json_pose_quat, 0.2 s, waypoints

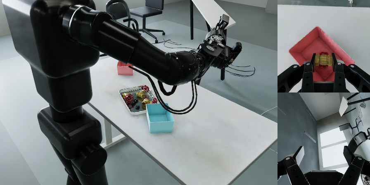R 594 -249 410, 84 53 11, -11 37 -92, 87. L 557 320 83, 55 0 -83, 0 -100 0, 38. Camera -324 -784 705, 57 63 -52, 75 -67 0
{"right": {"position": [0.594, -0.249, 0.410], "rotation": [0.710, -0.511, 0.426, -0.230], "gripper": 0.087}, "left": {"position": [0.557, 0.320, 0.083], "rotation": [0.001, -0.958, -0.002, -0.288], "gripper": 0.038}}

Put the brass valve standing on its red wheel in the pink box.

{"left": {"position": [0.556, 0.320, 0.075], "rotation": [-0.001, -0.958, -0.003, -0.287], "gripper": 0.000}}
